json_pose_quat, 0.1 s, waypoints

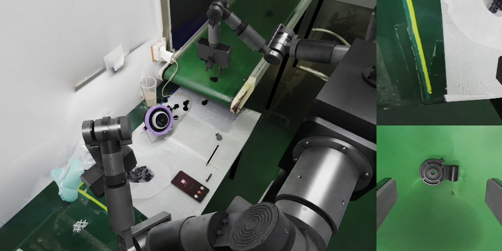R 560 -255 252, 4 -16 -99, 99 15 2, 58. L 458 417 237, 2 -2 -100, -3 -100 1, 80. Camera 63 534 969, 41 -49 -77, -77 -63 -1
{"right": {"position": [0.560, -0.255, 0.252], "rotation": [0.066, 0.652, 0.754, -0.047], "gripper": 0.058}, "left": {"position": [0.458, 0.417, 0.237], "rotation": [0.007, 1.000, -0.014, 0.010], "gripper": 0.080}}

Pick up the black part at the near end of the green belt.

{"right": {"position": [0.557, -0.255, 0.244], "rotation": [0.058, 0.649, 0.757, -0.047], "gripper": 0.056}, "left": {"position": [0.456, 0.419, 0.236], "rotation": [0.008, 1.000, -0.014, 0.009]}}
